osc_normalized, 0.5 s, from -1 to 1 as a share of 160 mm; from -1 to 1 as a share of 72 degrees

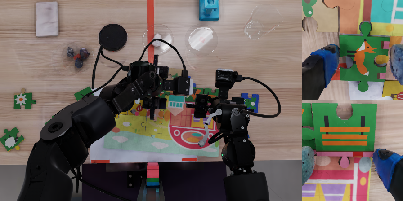R 244 -171 17, 25 -2 -97, -10 -99 0, 51. L 278 -27 17, -3 -25 -97, -100 9 0, 43. Camera 160 3 848, 11 0 -99, -2 -100 0

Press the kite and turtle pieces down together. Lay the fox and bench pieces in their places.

[-0.002, -0.001, -0.002, 0.000, 0.000, 0.000, -0.41, 0.000, 0.001, -0.004, 0.000, 0.005, 0.000, -0.23]
